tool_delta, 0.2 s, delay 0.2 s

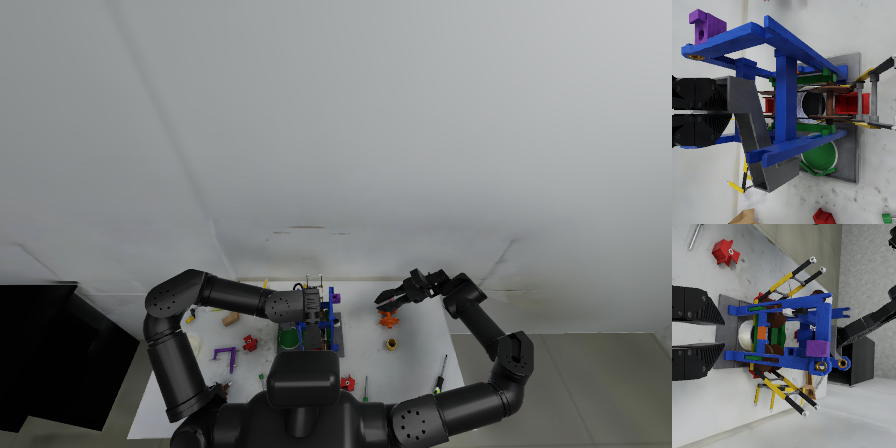R 189 1017 502, -81 57 -13, -16 0 99, 20. L -74 959 470, -4 86 50, -100 0 -8, 3. Camera 1232, 2 74 67, 100 -2 0

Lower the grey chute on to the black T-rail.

R500500500500500500501 L504500508500500500497
